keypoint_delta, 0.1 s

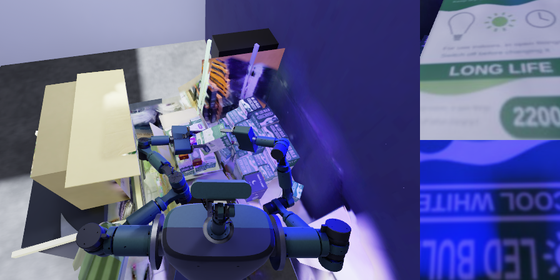R 104 938 625, -84 39 39, 38 92 -11, 86. L -18 950 618, 96 19 19, 21 -9 -97, 80. Camera 1369, 2 84 54, 100 -2 0

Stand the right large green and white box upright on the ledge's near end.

R497502502500501498502501499 L502501500498501505502500491
